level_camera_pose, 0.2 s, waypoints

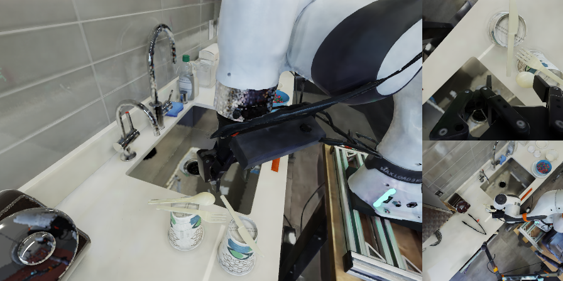R 56 318 280, 1 100 0, -89 1 -45, 65. Camera 500, 3 61 79, 100 -5 0
R514579320501600500411501455065

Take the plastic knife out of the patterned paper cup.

R514589320500600500410500456025
